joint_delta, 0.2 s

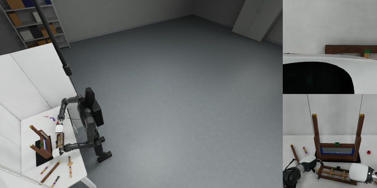R joints -39 -48 70 -16 -58 -6 13, 383 -100 13, 1 0 -100, 20 98 0, 19, tips -58 133 172, -53 175 166, -41 122 106, -58 127 97, -85 124 93. L joints -13 11 -4 -10 57 6 -53, 442 119 15, -8 -48 -87, 98 -20 2, 82, tips -4 101 190, -5 205 180, 5 124 115, 24 130 113, 45 130 116. Camera -29 1224 1692, -37 -59 -72, -84 53 0

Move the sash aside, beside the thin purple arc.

R500500500500500500500481t500500500i500500500 L500500502501499498500476t500500500i500500500
